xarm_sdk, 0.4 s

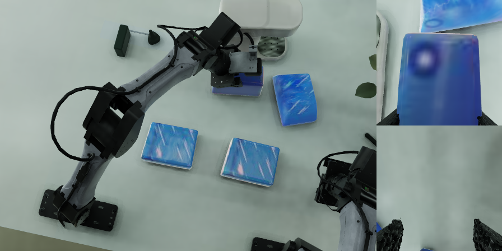R 218 -326 68, 26 4 -96, -96 3 -26, 63. L 434 -58 81, 9 -58 -81, -99 -15 1, 48. Camera 57 -2 1072, 21 5 -98, 22 -98 0
right.set_servo_cartesian([217.6, -325.5, 67.8, -164.7, 2.3, -90.9])
right.set_gripper_position(571)
left.set_servo_cartesian([433.6, -57.6, 81.1, 179.6, -35.8, -80.9])
left.set_gripper_position(434)

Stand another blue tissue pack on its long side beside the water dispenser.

right.set_servo_cartesian([217.5, -325.5, 67.7, -164.7, 2.3, -90.9])
right.set_gripper_position(564)
left.set_servo_cartesian([434.7, -58.3, 85.6, 179.9, -36.4, -80.9])
left.set_gripper_position(48)
